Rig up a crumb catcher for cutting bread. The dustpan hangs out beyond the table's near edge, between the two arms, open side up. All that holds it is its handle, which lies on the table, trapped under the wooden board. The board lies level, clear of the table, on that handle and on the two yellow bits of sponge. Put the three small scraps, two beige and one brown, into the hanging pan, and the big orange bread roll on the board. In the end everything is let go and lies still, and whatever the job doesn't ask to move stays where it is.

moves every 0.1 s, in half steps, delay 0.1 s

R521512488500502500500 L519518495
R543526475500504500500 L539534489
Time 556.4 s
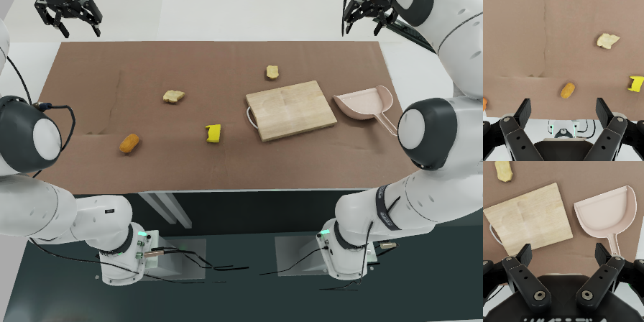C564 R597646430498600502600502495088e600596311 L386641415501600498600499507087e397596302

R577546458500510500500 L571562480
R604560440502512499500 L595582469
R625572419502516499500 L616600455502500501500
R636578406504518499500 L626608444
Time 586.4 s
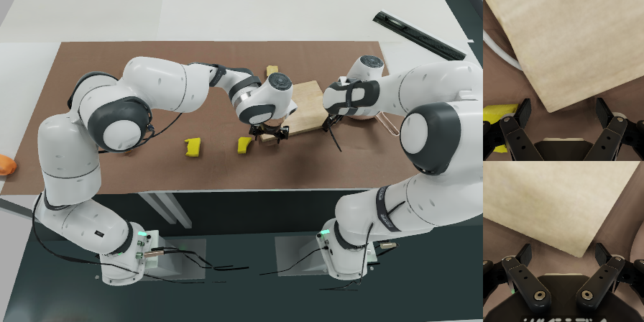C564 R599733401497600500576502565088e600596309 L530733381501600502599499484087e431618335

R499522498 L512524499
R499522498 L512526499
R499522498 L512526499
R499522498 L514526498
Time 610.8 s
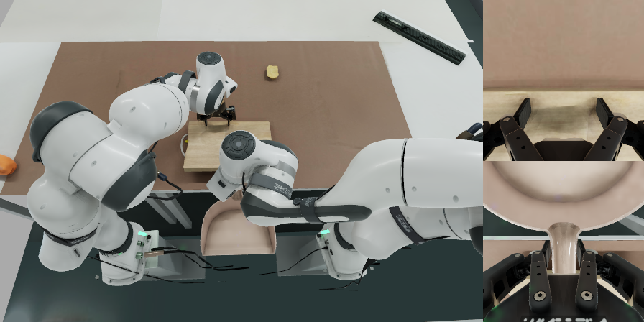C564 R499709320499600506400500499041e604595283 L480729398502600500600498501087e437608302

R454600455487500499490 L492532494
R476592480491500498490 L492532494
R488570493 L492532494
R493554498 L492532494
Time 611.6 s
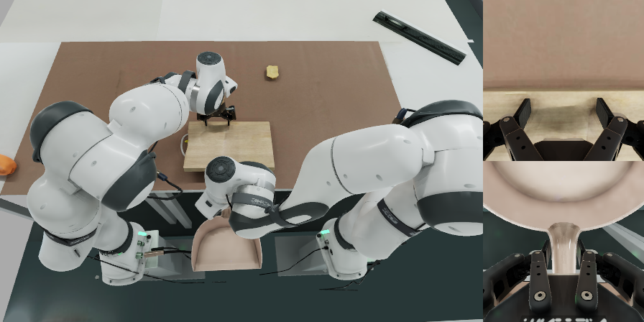C564 R491730312500600500400500498041e586596294 L480729398502600500600498501087e437608302

L492532494
L492532494
L492532494
L492532494
L492532494
L492532494
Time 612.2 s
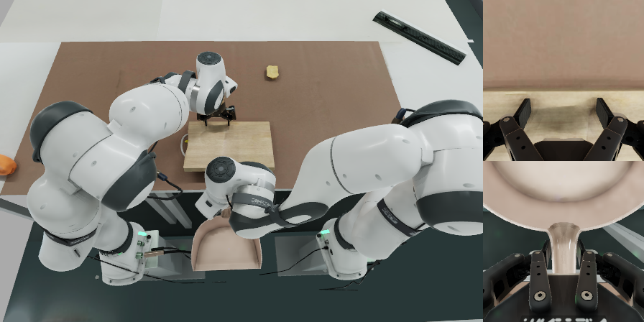C564 R491730312500600500400500498041e586596294 L480729398502600500600498501087e437608302

L492532494
L492532494
L492532494
R500504516 L492532494
R500508535 L492532494
R499510556 L492532494
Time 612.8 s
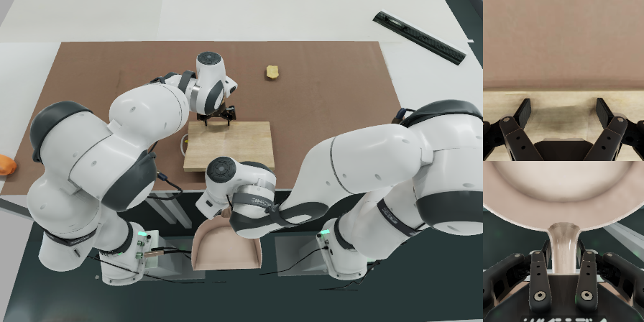C564 R491730313500600500400500499041e585596294 L480729398502600500600498501087e437608302

R497510569 L492532494
R494508576 L492532494
R491506579 L492532494
R489502578496494501490 L492532494
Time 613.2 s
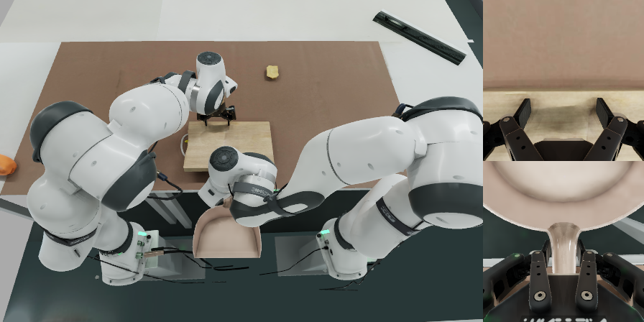C564 R493732323500600502400500501041e584596297 L480729398502600500600498501087e437608302

R486502575496494501490 L492532494
R486502562498494501490 L493520496
R487502551498494499490 L495508497
R486504533498494499490 L495498497
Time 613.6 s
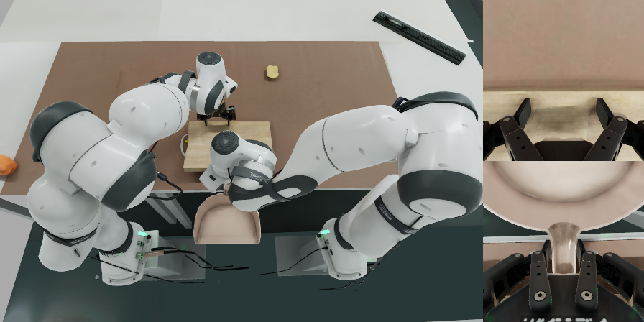C564 R492732333499600502400499502041e583597300 L480729398502600500600498501087e437608302

R488504522496492499490 L496488499
R489504513496492499490 L498478499
R490502509498492499490 L498468501
R492500508498494499490 L498460501
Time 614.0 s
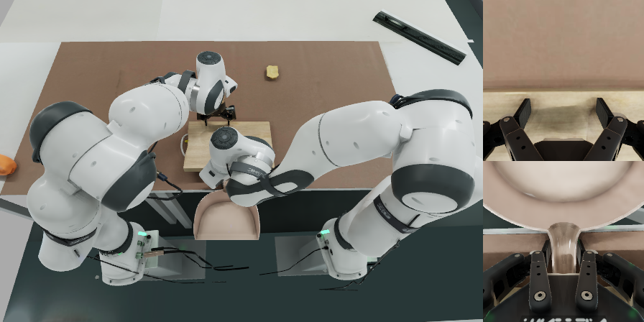C564 R492733336500600501400500502041e581597302 L480728398502600501600498501087e437607301

R491500507498494499490 L500454500
R491500507498494499490 L500450500
R491500507498494499490 L501446498
R491500507498494499490 L496434499499490502500
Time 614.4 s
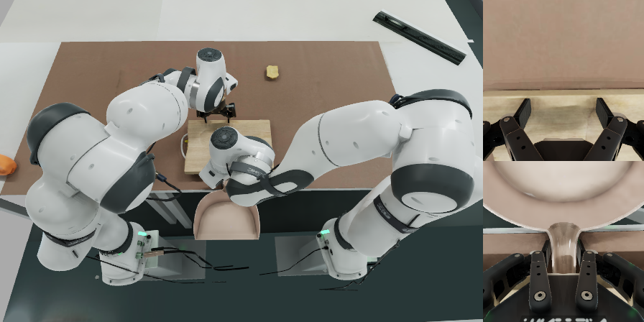C564 R492733336500600501400500501041e581597302 L480725399501600502600499500087e437607300

R493500506 L491424498496484501500
L463422517496466499500
L439424534495452497500
R505500495 L407444553495434497500e482492511
